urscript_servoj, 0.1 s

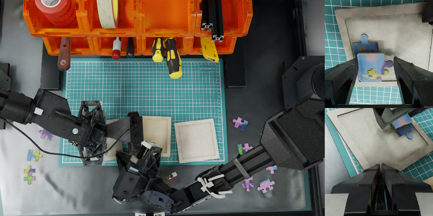R joints 34 45 -7 -73 57 101, -164 76 18, 52 67 -53, 85 -45 26, 0. L joints -20 14 24 4 55 -25, -109 135 29, 6 3 -100, -100 -5 -6, 38. Camera -186 -10 790, 19 -3 -98, -2 -100 3
servoj([0.5917, 0.7890, -0.1174, -1.2741, 0.9978, 1.7578]) # right
rq_move(255) # right
servoj([-0.3503, 0.2407, 0.4258, 0.0718, 0.9613, -0.4415]) # left
rq_move(85) # left

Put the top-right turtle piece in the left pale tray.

servoj([0.5964, 0.7888, -0.1109, -1.2641, 0.9886, 1.7543]) # right
servoj([-0.3270, 0.2721, 0.3694, 0.0736, 0.9770, -0.4547]) # left
rq_move(101) # left
